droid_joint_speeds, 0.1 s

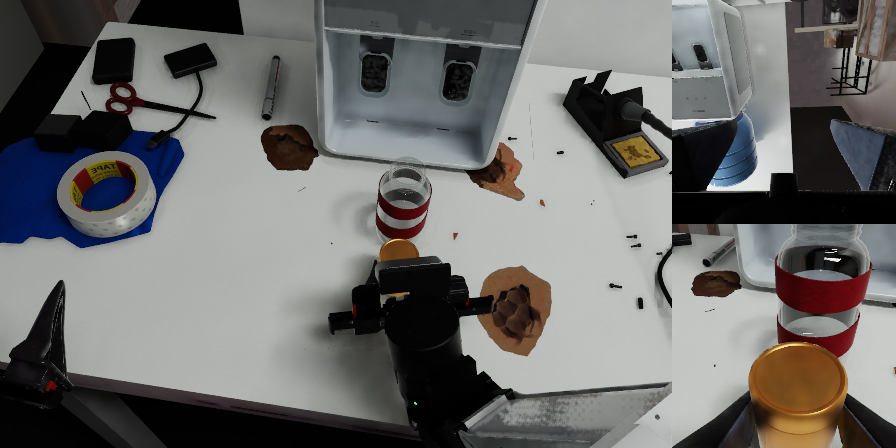R joints 42 123 51 50 25 9, 415 -10 39, 90 28 -33, 30 -96 1, 44. L joints 2 4 5 0 1 5, 244 303 200, 100 -3 0, 3 100 6, 88. Camera 70 -3 611, 56 11 -82, 19 -98 0

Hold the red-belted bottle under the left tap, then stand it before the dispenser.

[-0.03, 0.07, 0.10, -0.03, -0.03, -0.02, 0.60, 0.00, 0.00, 0.00, 0.00, 0.00, 0.00, 0.00]
